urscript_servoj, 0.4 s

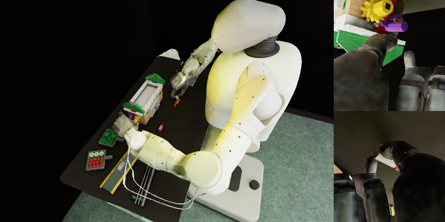R joints 75 -55 -17 109 -123 3 -10, 365 -109 48, 2 16 -99, -83 -54 -10, 13, tips -28 -86 195, -26 -104 195, -15 -76 100, 4 -80 92, 22 -87 79. L joints 48 -63 27 84 -96 -17 13, 529 237 147, 32 -63 -70, 92 3 39, 22, tips -32 89 193, -31 117 192, -12 79 98, 5 80 91, 24 86 80. Camera 148 690 863, 22 -61 -76, -94 -34 0
servoj([1.3094, -0.9625, -0.2914, 1.8992, -2.1433, 0.0452, -0.1797]) # right
rq_move(220) # right
set_thumb([-0.028, -0.086, 0.195]) # right
set_index([-0.026, -0.104, 0.195]) # right
set_middle([-0.015, -0.076, 0.100]) # right
set_ring([0.004, -0.080, 0.092]) # right
set_little([0.022, -0.087, 0.079]) # right
servoj([0.8307, -1.0910, 0.4648, 1.4662, -1.6698, -0.2913, 0.2216]) # left
rq_move(196) # left
set_thumb([-0.032, 0.089, 0.193]) # left
set_index([-0.031, 0.117, 0.192]) # left
set_middle([-0.012, 0.079, 0.098]) # left
set_ring([0.005, 0.080, 0.091]) # left
set_little([0.024, 0.086, 0.080]) # left

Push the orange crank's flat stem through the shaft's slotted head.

servoj([1.3226, -0.9390, -0.3069, 1.8954, -2.1594, 0.0240, -0.1457]) # right
rq_move(255) # right
rq_move(190) # left
set_index([-0.031, 0.116, 0.192]) # left
